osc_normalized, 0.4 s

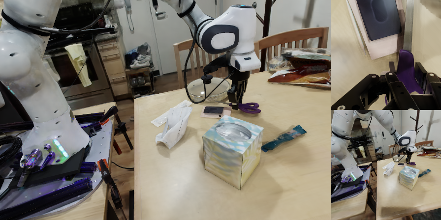R 635 35 35, -1 0 -100, 73 68 -1, 34. Camera 316 -590 478, 5 85 -53, 97 -17 -17

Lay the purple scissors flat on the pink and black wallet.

[-0.252, 0.097, 0.005, 0.003, -0.007, 0.195, 1.00]
